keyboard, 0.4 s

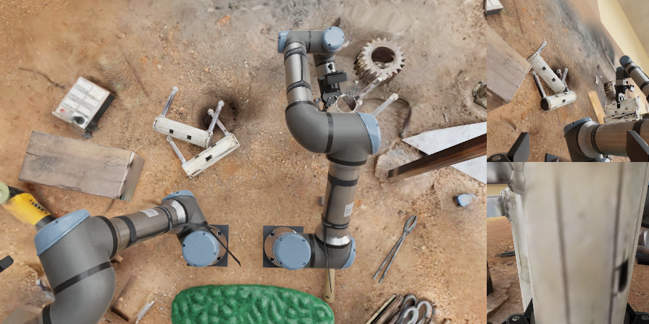R 352 1068 396, 21 26 -94, -98 0 -21, 72. L -600 779 -82, 57 47 68, 61 -79 3, 88. Camera 1257, -1 98 21, 100 1 0

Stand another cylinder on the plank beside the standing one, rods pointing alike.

R> d1 f7 s1 x40
